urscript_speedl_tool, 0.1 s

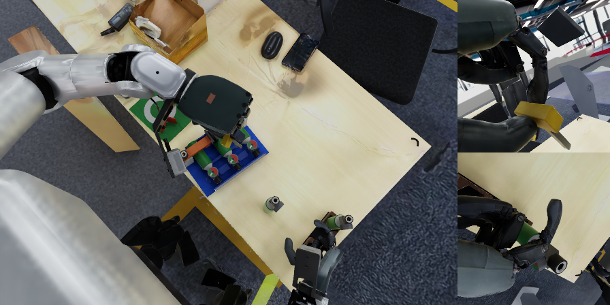R 180 772 43, -42 38 82, 83 -21 52, 52, tips 23 91 131, 2 163 142, -23 94 76, -48 99 82, -69 120 74. L 1 571 210, 43 90 -5, -80 40 44, 9, tips 20 -67 81, 8 -126 133, -18 -102 65, -33 -120 76, -54 -128 64. Camera 901, 0 95 30, 100 0 0

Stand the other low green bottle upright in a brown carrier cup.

speedl(in_tool([-0.010, -0.087, 0.216, 0.53, 0.35, 0.01]), a=5) # right
rq_move(102) # right
set_thumb([0.000, 0.000, 0.000]) # right
set_index([0.000, 0.000, 0.000]) # right
set_middle([0.000, 0.000, 0.000]) # right
set_ring([0.000, 0.000, 0.000]) # right
set_little([0.000, 0.000, 0.000]) # right
speedl(in_tool([0.000, 0.000, 0.000, 0.00, 0.00, 0.00]), a=5) # left
rq_move(255) # left
set_thumb([0.000, 0.000, 0.000]) # left
set_index([0.000, 0.000, 0.000]) # left
set_middle([0.000, 0.000, 0.000]) # left
set_ring([0.000, 0.000, 0.000]) # left
set_little([0.000, 0.000, 0.000]) # left
